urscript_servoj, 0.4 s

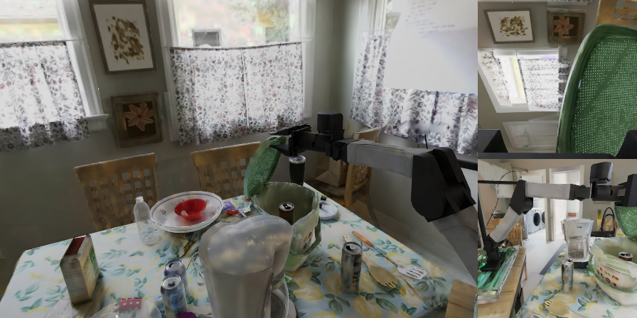R joints -23 135 129 4 -18 90, 664 -177 438, 100 -9 -4, -4 2 -100, 39. Camera 154 550 705, 63 -69 -35, -75 -66 -6
servoj([-0.3950, 2.3636, 2.2588, 0.0684, -0.3062, 1.5729])
rq_move(122)

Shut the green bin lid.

servoj([-0.3950, 2.3636, 2.2588, 0.0711, -0.3062, 1.5729])
rq_move(162)
